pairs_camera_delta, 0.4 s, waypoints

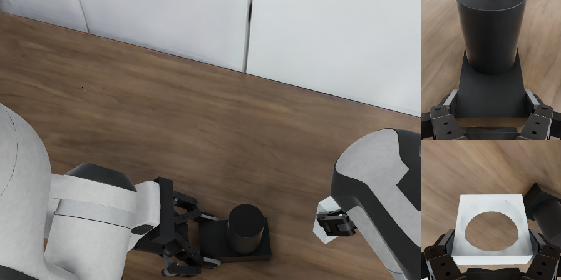R 198 101 748, -32 18 93, -85 38 -37, 69. L 0 169 847, 77 29 57, 6 86 -51, 63. Camera 833, 0 -52 -86

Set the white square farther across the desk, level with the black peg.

R: position x=-33 y=-13 z=-16 rotation rx=-16.4 ry=+6.9 rz=+5.2 grip=-40 | L: position x=+0 y=+2 z=+3 rotation rx=-0.1 ry=-0.6 rz=-0.4 grip=-40
